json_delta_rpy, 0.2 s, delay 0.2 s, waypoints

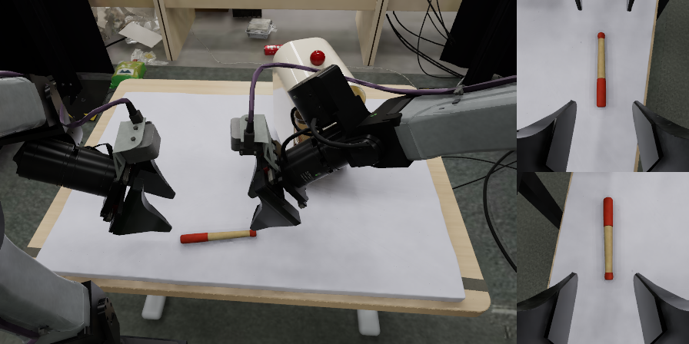R 221 119 91, -15 83 -54, 99 16 -2, 59. L 200 252 108, 14 -84 -52, -99 -17 2, 60. Camera -116 73 557, 66 7 -75, 8 -100 -3

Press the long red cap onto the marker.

{"right": {"position": {"x": 0.8, "y": -0.8, "z": 19.0}, "rotation": {"roll": 1.6, "pitch": -0.1, "yaw": -0.1}, "grip": 0.69}, "left": {"position": {"x": -1.5, "y": 4.2, "z": 4.7}, "rotation": {"roll": 2.1, "pitch": -0.5, "yaw": 0.0}}}
